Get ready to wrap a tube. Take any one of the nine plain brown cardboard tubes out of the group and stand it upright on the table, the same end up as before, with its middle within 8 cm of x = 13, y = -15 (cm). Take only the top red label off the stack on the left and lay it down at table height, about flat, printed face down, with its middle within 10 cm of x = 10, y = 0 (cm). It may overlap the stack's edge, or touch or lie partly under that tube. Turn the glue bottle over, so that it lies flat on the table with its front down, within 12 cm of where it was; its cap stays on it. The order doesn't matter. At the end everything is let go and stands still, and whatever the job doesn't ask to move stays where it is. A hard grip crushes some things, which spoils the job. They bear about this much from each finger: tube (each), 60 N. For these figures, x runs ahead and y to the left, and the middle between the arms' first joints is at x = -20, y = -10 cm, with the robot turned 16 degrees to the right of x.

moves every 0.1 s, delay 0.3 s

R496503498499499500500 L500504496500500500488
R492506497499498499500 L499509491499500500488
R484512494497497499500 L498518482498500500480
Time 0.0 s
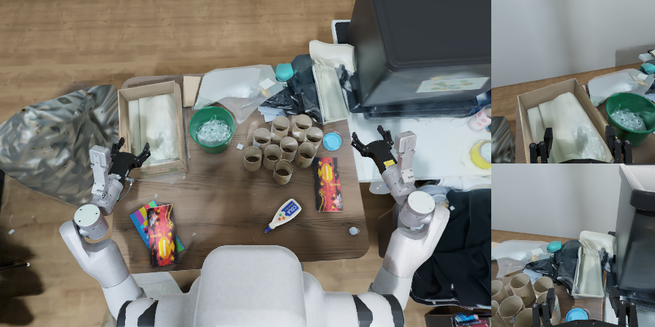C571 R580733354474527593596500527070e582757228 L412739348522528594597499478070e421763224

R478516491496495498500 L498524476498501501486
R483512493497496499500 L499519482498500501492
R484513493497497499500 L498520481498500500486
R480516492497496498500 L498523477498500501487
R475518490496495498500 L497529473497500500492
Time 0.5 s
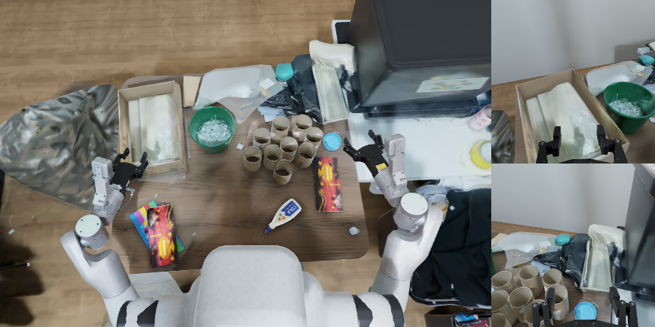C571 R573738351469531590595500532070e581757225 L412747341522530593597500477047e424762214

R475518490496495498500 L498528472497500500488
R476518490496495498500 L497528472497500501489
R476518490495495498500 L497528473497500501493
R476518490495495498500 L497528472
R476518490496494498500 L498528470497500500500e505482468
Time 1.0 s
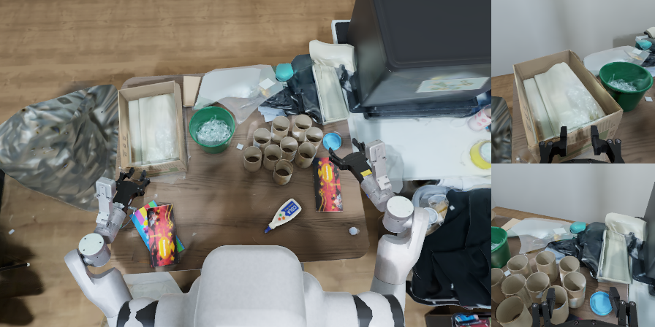C571 R564745347465537586592499539070e581756221 L412757330523532592597500476028e429759202

R476518490496494498500 L498528470496500501500e501479468
R476517489496495498500 L499528469496501502500
R476517489496495498500 L500525469497501501500
R476518489496495498500 L499524469497500500500
R476517490496495498500 L500524468496500500500e501476474
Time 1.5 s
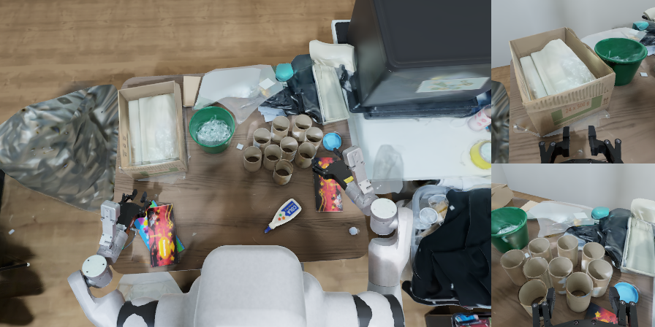C571 R552753342458545579588499547070e582755218 L411769317523536591597502475025e434752188

R475517489495494498500 L500524468496500500500e497472473
R477515490496495498500e507498501 L501523469496501501500
R486509495498497498500 L501515480
R488508495498497498500 L501513484
R489508495498497499500 L501512484498500501500e491481487
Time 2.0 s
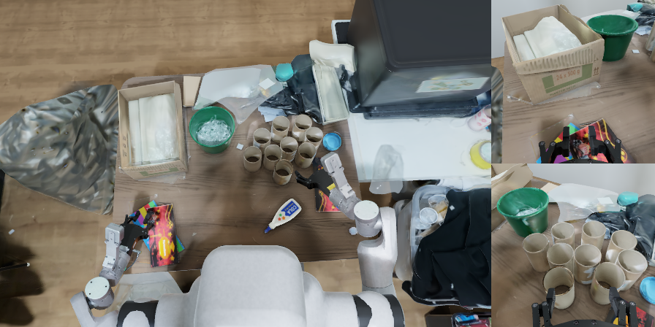C571 R540762337453552572584499555070e583754216 L411780302523540589597502474025e436742177

R489508495498498499500 L500512484e486478486
R491507497498498499500 L502510486
R492505497 L501508489
R495503498 L501506492
R496503498499499499500 L501506493e489488494
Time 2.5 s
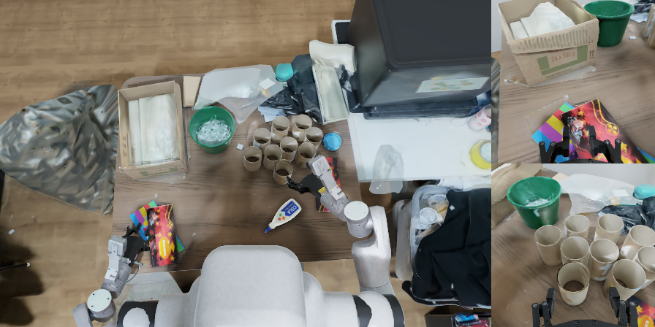C571 R533766334451555567581500559070e584754217 L412786294523542588596502474025e435734171

R495503498 L501505494499500500500e486486494
R495503499 L502506492
R495503498499499500500 L501505493
R496503498 L500504494
R498502499 L500503497e493494498
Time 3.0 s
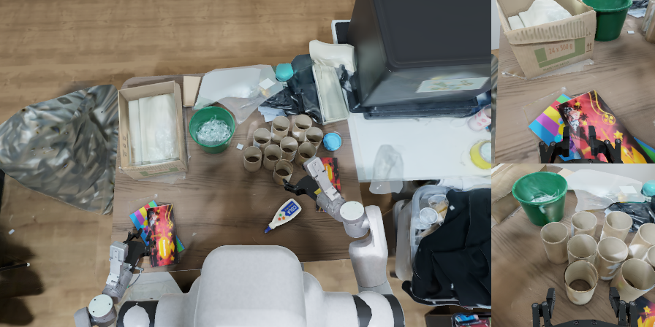C571 R531768333451556566580500560070e584754217 L412788291523543588597502474025e432730169

L500501499e493495499
L501501499
hold
hold
hold
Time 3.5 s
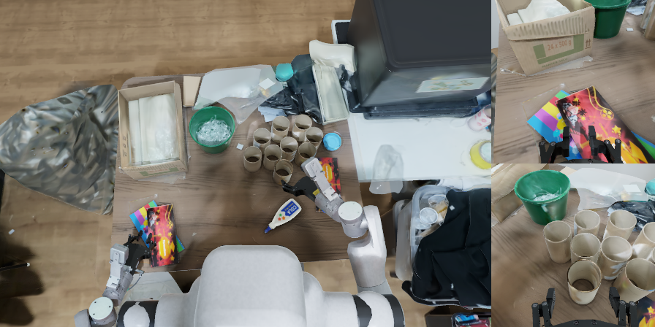C571 R530768332450557565579500561070e584754217 L412789289523543587597502474025e431728168

hold
L500502499499500500500
L499504500
L499506500
L499507500
L499506501e492499501
L499506501e491498501
L500507499
L500506499
